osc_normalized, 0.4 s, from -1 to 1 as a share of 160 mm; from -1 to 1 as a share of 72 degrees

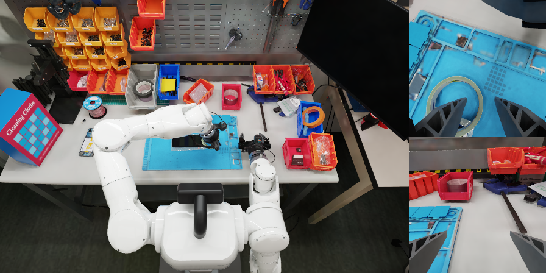R 480 -250 65, 94 0 -35, -1 -100 -3, 79. L 443 -75 64, 18 -30 -94, -93 -37 -5, 34. Camera -166 -3 1087, 53 -2 -85, -1 -100 1

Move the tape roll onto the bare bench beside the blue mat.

[0.000, 0.000, 0.000, 0.000, 0.000, 0.000, -1.00, 0.005, 0.008, -0.037, 0.002, -0.005, 0.001, 0.16]
